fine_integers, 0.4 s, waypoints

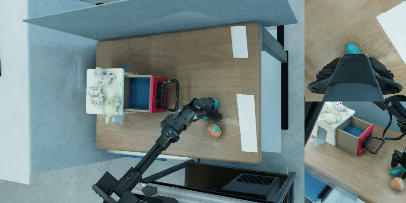R 333 -164 18, 1 0 -100, -48 -88 -1, 46. Camera 380 -479 913, -3 50 -87, 5 -86 -50
33291,-16435,1842,-30369,7786,-110,4591

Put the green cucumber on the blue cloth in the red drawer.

33255,-16424,1291,-30400,7642,-74,1414
